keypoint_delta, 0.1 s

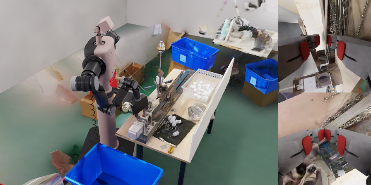R 30 1322 1533, 15 96 22, 79 -25 56, 9. L 104 1285 1716, 92 10 -38, -2 98 22, 31. Camera 1346, 0 56 83, 100 0 0

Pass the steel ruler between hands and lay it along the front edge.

R500500500503499502496501497 L496500498501504506502496504
